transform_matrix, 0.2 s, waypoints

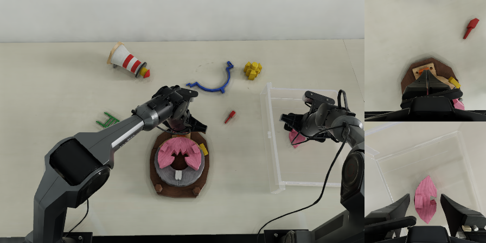R 342 -386 36, 25 -6 -97, -38 -92 -4, 71. L 344 -14 55, 11 -13 -98, -35 -93 8, 0. Camera 9 -10 834, 42 -1 -91, -1 -100 0
right matrix: 0.891 -0.379 0.250 0.342 -0.376 -0.925 -0.060 -0.386 0.254 -0.041 -0.966 0.036; gripper: 0.071
left matrix: 0.928 -0.354 0.114 0.344 -0.339 -0.932 -0.131 -0.014 0.153 0.083 -0.985 0.055; gripper: 0.000

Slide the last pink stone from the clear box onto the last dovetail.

right matrix: 0.894 -0.378 0.243 0.340 -0.377 -0.925 -0.052 -0.384 0.244 -0.045 -0.969 0.032; gripper: 0.038
left matrix: 0.931 -0.354 0.092 0.339 -0.344 -0.933 -0.105 -0.012 0.123 0.066 -0.990 0.044
